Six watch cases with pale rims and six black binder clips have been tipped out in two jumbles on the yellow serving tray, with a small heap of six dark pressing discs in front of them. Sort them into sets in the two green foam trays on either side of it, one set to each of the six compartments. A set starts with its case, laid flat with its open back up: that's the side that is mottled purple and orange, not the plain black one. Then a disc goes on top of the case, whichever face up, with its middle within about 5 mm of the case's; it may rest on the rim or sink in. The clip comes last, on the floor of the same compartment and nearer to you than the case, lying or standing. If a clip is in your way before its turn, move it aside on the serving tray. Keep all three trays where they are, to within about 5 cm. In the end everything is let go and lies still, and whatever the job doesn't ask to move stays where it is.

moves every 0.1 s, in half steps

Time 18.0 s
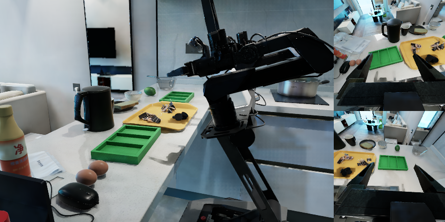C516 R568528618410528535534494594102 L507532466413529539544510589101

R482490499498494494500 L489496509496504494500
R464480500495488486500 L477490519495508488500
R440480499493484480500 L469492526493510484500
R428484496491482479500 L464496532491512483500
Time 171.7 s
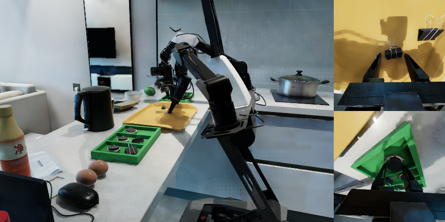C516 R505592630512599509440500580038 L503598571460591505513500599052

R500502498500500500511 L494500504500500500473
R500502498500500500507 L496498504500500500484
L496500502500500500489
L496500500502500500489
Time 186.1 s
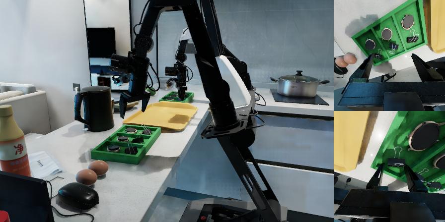C516 R522592623501600499478501597050 L470569463481597515564501577094

R494462502
R496468500
R496480500
R498490500
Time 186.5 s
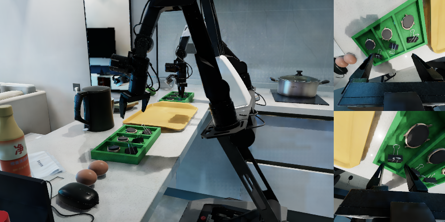C516 R522588623501600500478501598050 L470569463481597515564501577094

R498496500
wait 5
R498488506500502504500
R499478514500504506500
R498458530499506512521
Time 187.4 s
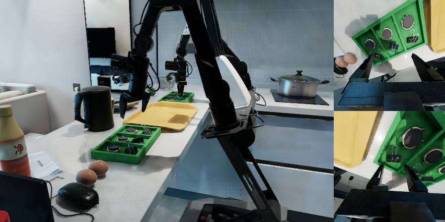C516 R520584624497600499479500598054 L470569463481597515564501577094

R502448542499510514521
R503438560499512518537
R504436570499512520526
R504452568501514516514
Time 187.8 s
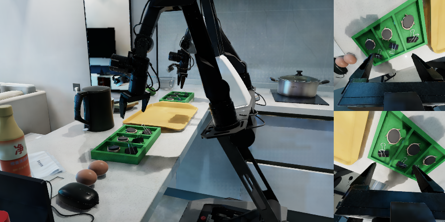C516 R520573635484599498485499599094 L470569463481597515564501577094

R505472552501510512500
R504488538500506508500
R502492532500506506500
R501492526500504504500
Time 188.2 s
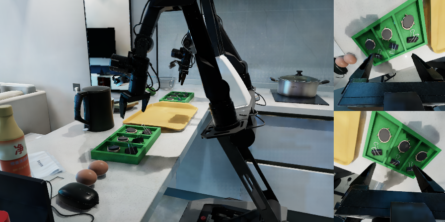C516 R521570641480598498489500599094 L470569463481597515564501577094

R501494522500504504500
R501496522
R503500520500502504500
R501500520
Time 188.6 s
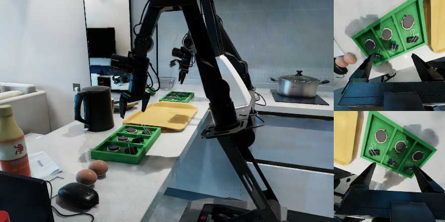C516 R521569644477597498490500600094 L470569463481597515564501577094

R501500520500504504500
R501502514
R502502508
R502502504
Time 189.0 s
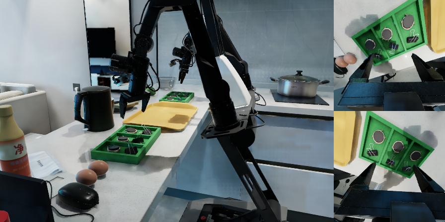C516 R521569646476597498491500600094 L470569463481597515564501577094

R502504504
R502504504
R502502504
R502502502
hold
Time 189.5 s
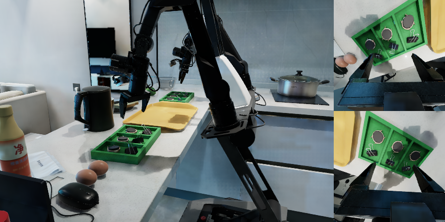C516 R521569646475597498492500600094 L470569463481597515564501577094

hold
hold
hold
hold
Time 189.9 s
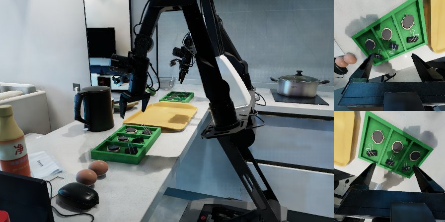C516 R521569646475597498492500600094 L470569463481597515564501577094

hold
hold
hold
hold
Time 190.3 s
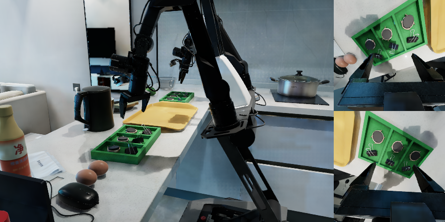C516 R521569646475597498492500600094 L470569463481597515564501577094

hold
hold
hold
hold
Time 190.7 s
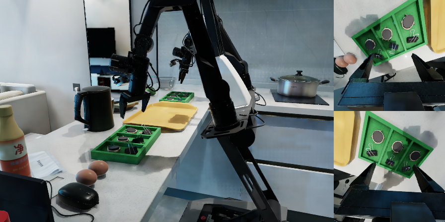C516 R521569646475597498492500600094 L470569463481597515564501577094

done
